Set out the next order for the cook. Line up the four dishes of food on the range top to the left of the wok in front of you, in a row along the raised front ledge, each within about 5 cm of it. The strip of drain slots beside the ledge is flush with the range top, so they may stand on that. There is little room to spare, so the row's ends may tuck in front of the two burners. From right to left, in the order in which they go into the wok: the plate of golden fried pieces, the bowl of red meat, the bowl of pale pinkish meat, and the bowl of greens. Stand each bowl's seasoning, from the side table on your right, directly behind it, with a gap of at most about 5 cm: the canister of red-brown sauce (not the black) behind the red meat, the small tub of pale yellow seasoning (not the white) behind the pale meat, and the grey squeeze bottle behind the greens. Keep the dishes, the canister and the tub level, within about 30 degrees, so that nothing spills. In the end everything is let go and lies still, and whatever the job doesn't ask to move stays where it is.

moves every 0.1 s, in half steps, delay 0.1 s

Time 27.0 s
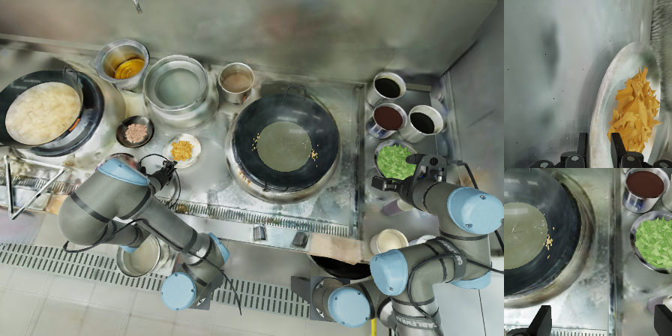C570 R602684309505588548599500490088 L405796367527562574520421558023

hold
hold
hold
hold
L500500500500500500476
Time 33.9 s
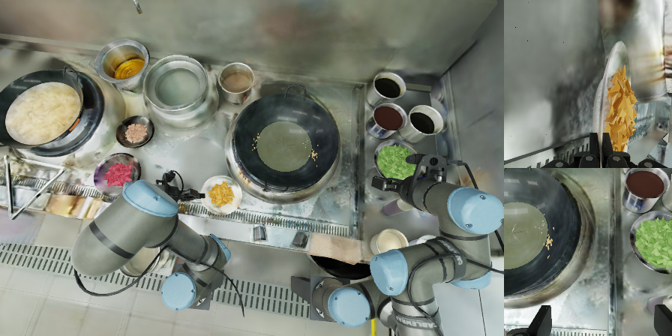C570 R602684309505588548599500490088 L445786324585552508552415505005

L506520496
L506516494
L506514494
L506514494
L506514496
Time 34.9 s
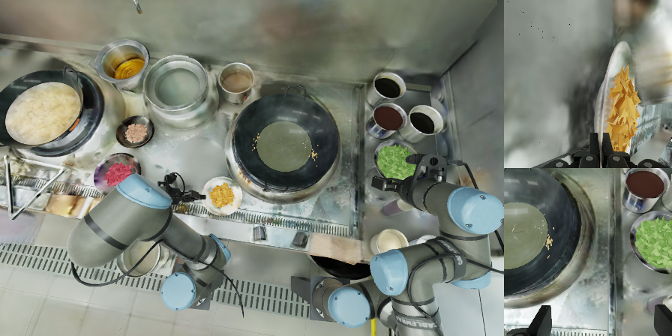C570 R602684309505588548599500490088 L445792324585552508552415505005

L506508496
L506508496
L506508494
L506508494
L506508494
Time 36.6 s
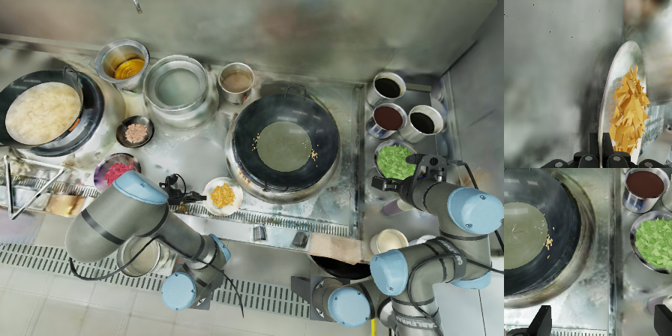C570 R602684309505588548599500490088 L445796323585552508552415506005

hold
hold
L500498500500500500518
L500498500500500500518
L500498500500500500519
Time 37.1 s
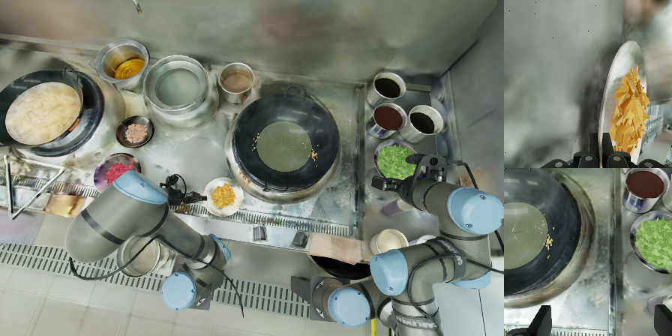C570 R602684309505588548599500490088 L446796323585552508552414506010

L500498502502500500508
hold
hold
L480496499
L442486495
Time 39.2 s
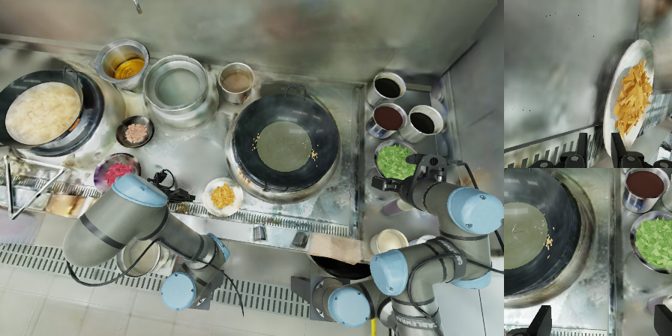C570 R602684309505588548599500490088 L428789321578561490562424519024

L426420502450514544500
L450438502468508534500
L476468501485502517500
L494490500
hold
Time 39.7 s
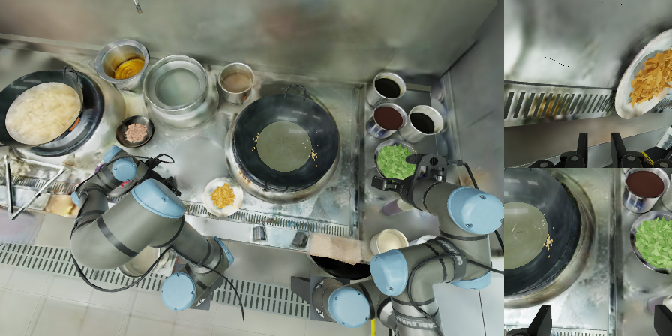C570 R602684309505588548599500490088 L418777321562572469578445530024

hold
hold
L500498500498496502508
L500498500494492502508
L500498500494492502508
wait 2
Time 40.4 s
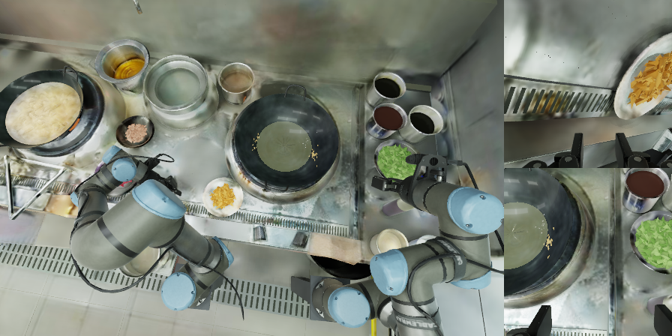C570 R602684309505588548599500490088 L418777321562572469578447534032

hold
L496504502498502502500
L484508505492502508500
L466516508485504519500
L447522515477506531500
L429528525474508543500
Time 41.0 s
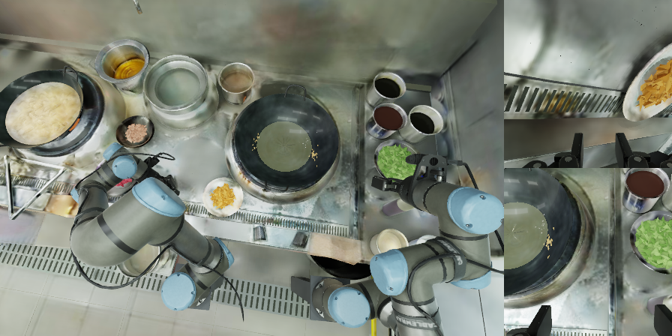C570 R602684309505588548599500490088 L414779322557574464582455536032

L414528538470506553500
L402528551473504561500
L395524567475502569500
L394518583480502575500
L397512599486502579500
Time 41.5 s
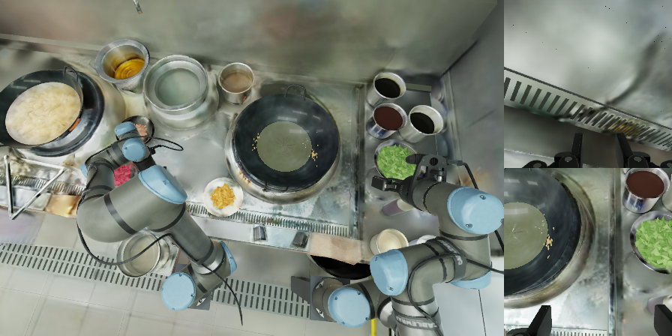C570 R602684309505588548599500490088 L393784333519582447592503538032

L403504609494500580500
L413496616502500580500
L428488620508498576500
L444484619511500570500
L457482608513500561500
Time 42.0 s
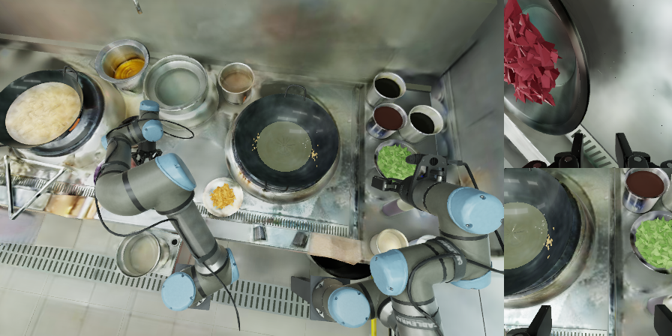C570 R602684309505588548599500490088 L373784358469578445573557539032

L470482592514500551500
L481484571512500537500
L492490544509500522500
L497498520502500510500
L500502504
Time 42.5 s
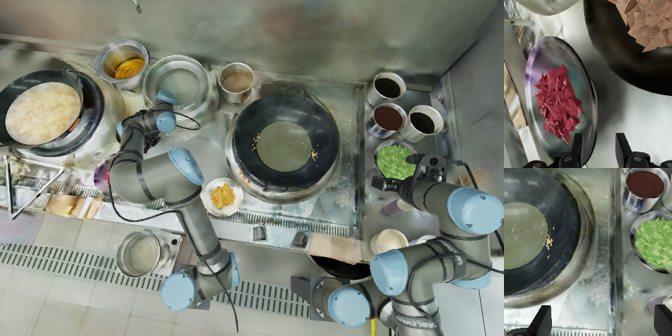C570 R602684309505588548599500490088 L368780375446568451552573545032

hold
hold
hold
L486520491
L452558464
L425592433
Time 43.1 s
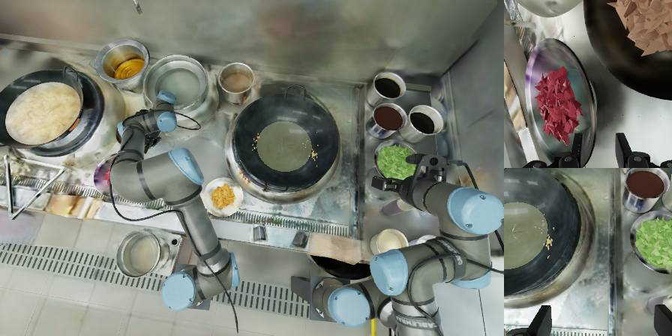C570 R602684309505588548599500490088 L366782375445568452551573545032

L431588429
L464550458
L491518484
L502504494
L502504494
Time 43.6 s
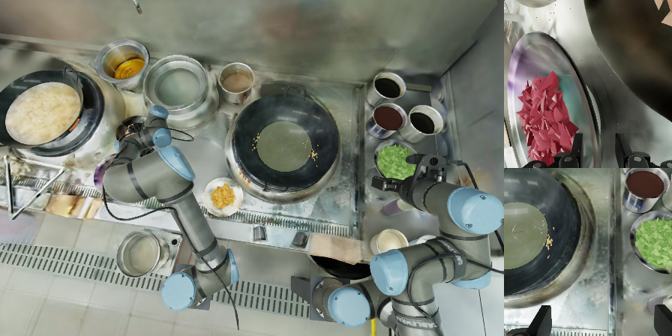C570 R602684309505588548599500490088 L356794366445568452551573545032

L502504494
L502502496
hold
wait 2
L500500498500500500468
L500498500500500500468
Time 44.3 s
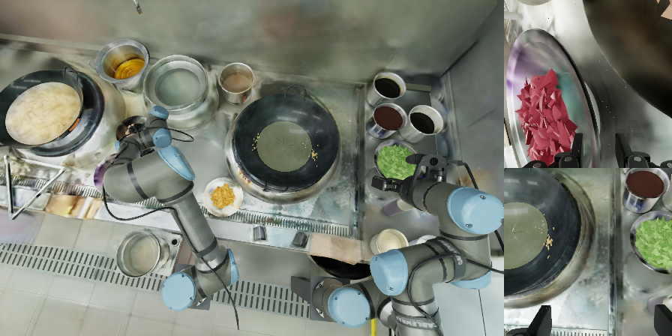C570 R602684309505588548599500490088 L356794365445568451551573544031

L500498500500500500469
L500498502502500500485
L500498502502500500491
L500498502502500500492
L500500498500500500492
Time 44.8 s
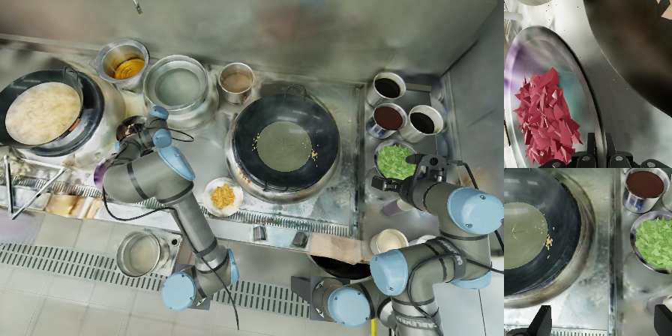C570 R602684309505588548599500490088 L356794365445568452551573545008

L498476502
L496414508
L497336512
L497280514
L502284502
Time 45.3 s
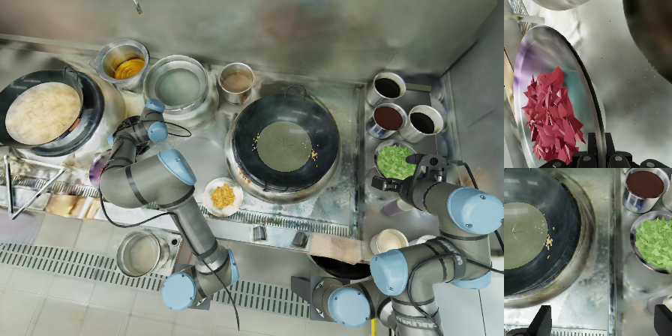C570 R602684309505588548599500490088 L356776366445568451552573544008

L506340498
L504420498
L500474504
L498494504
L498496504
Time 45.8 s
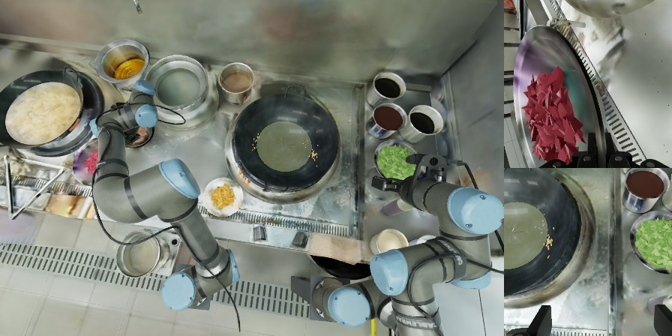C570 R602684309505588548599500490088 L357752365445568451551573545008

L498496504
L498496504
L498496504
L500496504
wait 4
L502504498500498500492
L504512492504490498492
L511526481508478494492
L517540471512464491492
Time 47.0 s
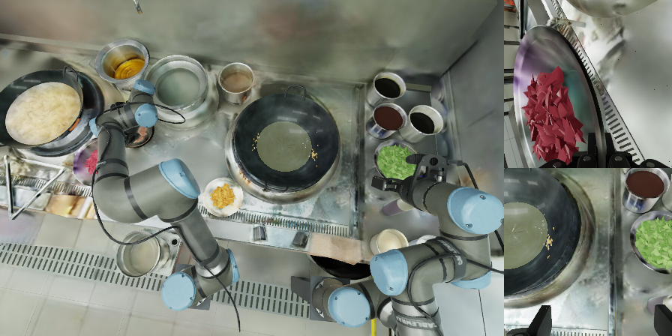C570 R602684309505588548599500490088 L357752365447569451550572548008

L526550463514452489492
L534552458514440489492
L544552456514432489492
L552546455510424490492
L560540457506418492492
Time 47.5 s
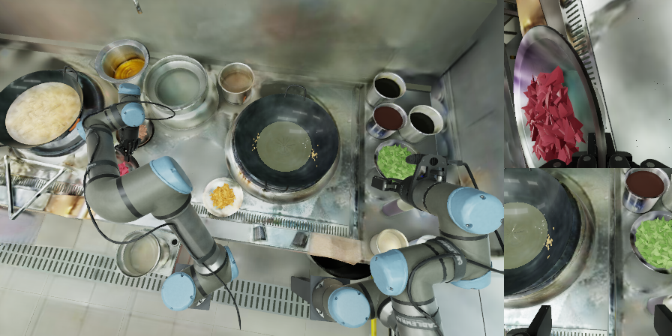C570 R602684309505588548599500490088 L365762356476578442529563572008

L564530463500414492492
L567520469496412492492
L565510477492414492492
L559502483486418495492
L554496491482426495492
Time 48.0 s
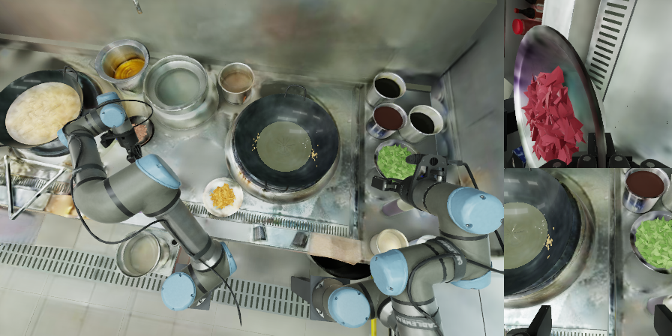C570 R602684309505588548599500490088 L379766349521577440482563575007

L546490498482434495492
L538490502484444495492
L528492503486458497492
L516496501490474498492
L506498502494490498492
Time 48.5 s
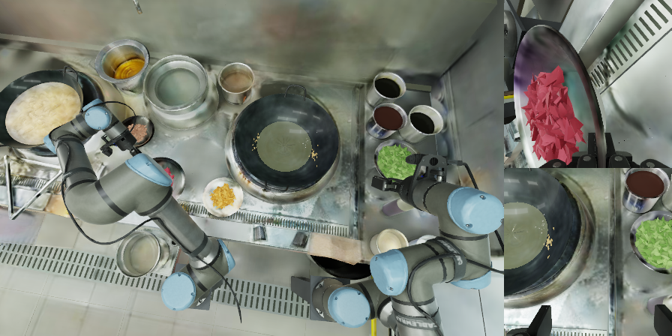C570 R602684309505588548599500490088 L388764348549569447454572552007

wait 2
L502504498
L502504498
L502504498
L502504498
L502504498
hold
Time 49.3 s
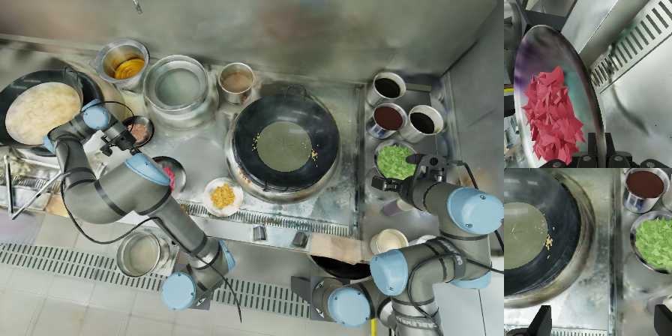C570 R602684309505588548599500490088 L388764349550568447453573550007

hold
hold
L502508498500494500492
L510532496502480502492
L520562491502460504492
L529584487502444504492
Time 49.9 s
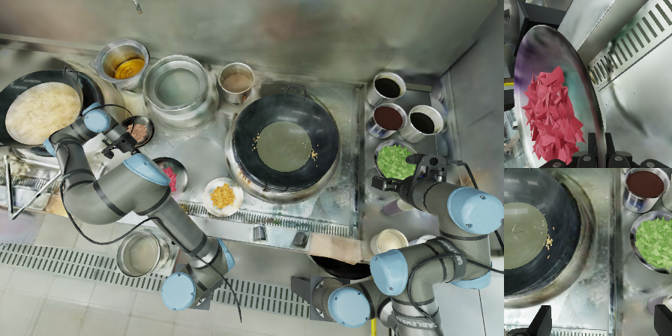C570 R602684309505588548599500490088 L389768348554568451450573546007

L537592484500436502492
L541588482500434500492
L541574484500438498492
L535554486500448498492
L524532491500464498492
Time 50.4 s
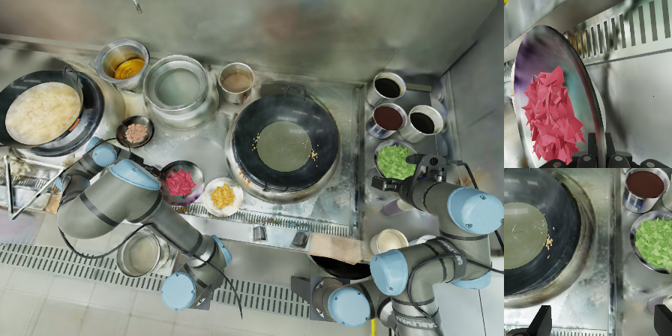C570 R602684309505588548599500490088 L398787344570568481434573518007

L510512498500484500492
L500500500
L498496502
L496496502
L496496502
L496496502
L496496502
L496496502
L498498502
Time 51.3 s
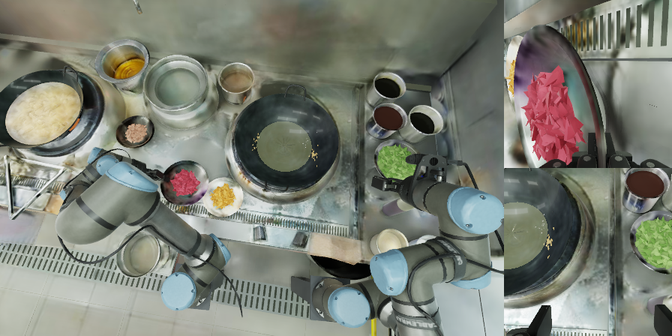C570 R602684309505588548599500490088 L400790343573568488433573511007

hold
L498502502
L500506500
L500508500
L502510498
L504510498
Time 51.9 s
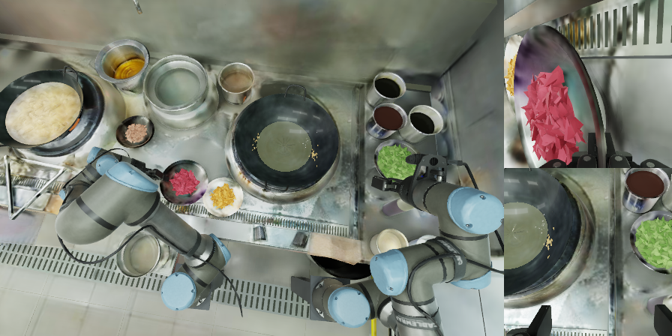C570 R602684309505588548599500490088 L400790343572569489432573511007

L504510498
L504510498
L504510498
L504510496
L504510496
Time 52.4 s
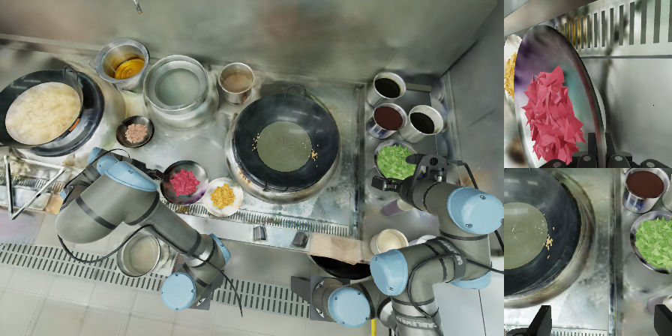C570 R602684309505588548599500490088 L400791344572568489432573511007

L504510496
L504512496
L506512496
L506510496
L506506496
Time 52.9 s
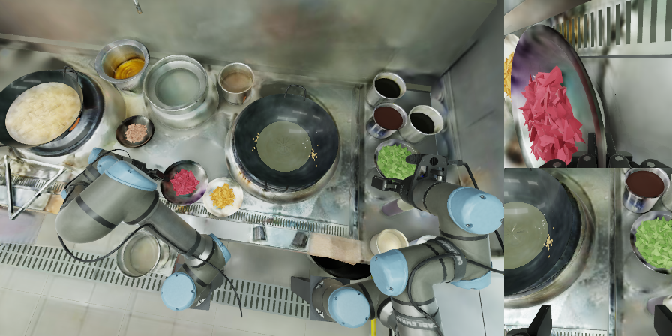C570 R602684309505588548599500490088 L399792344572569489432573511008

L506506496
L506506496
L506504496
L504502498
hold
hold
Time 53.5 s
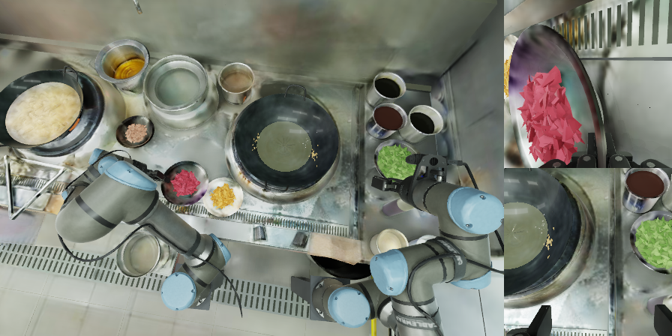C570 R602684309505588548599500490088 L400793343572568489433573511008

hold
L500500500500500500524
L500498500500500500524
L500498500500500500524
L500498500500500500513
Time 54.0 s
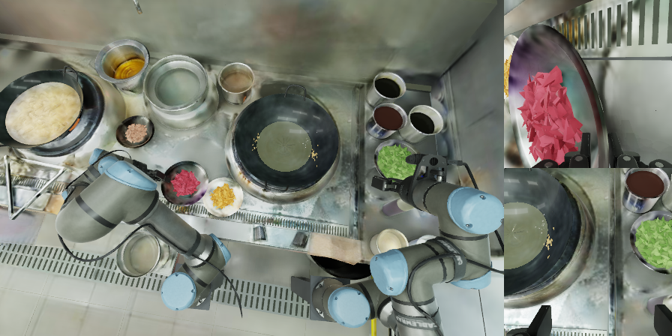C570 R602684309505588548599500490088 L400793343572568488433573511024

hold
hold
L480482505
L444450511
L427436513
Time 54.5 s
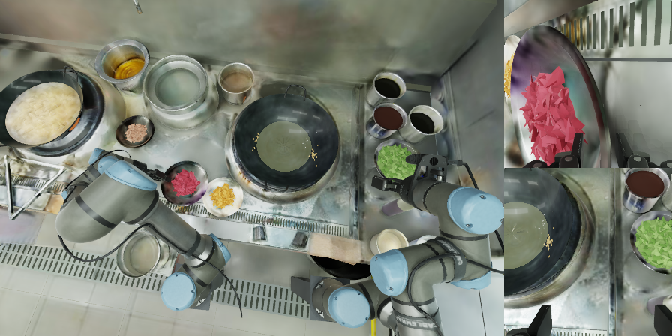C570 R602684309505588548599500490088 L399792343573568488433574510031

L448454508
L482484503
L494496502
L494498502
L494498502
L496498502
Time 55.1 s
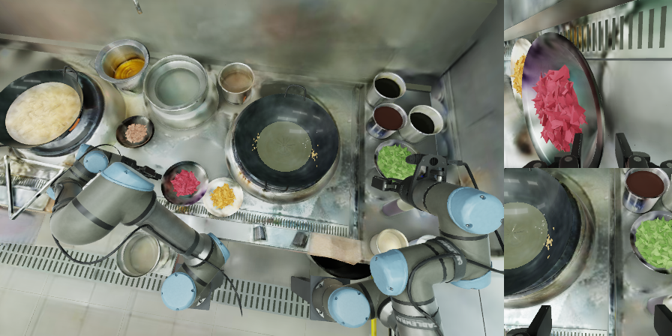C570 R602684309505588548599500490088 L392785344573568488433574510031

hold
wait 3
L490500508500494502500
L465502532500484504500
L427504566498468506500
L390508593498452508500
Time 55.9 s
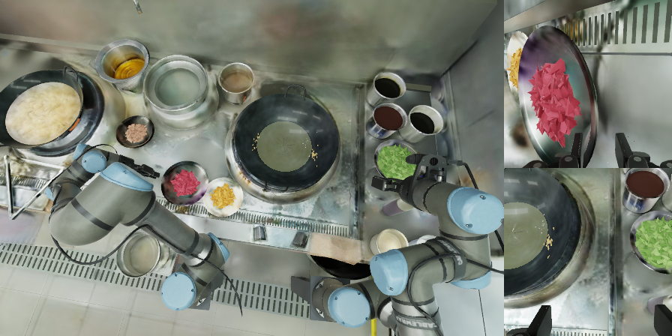C570 R602684309505588548599500490088 L387784348572569493431572507031

L361506611496440508500
L341500618498432506500
L327494616500432502500
L327488604502432498500
L336484590504438496500
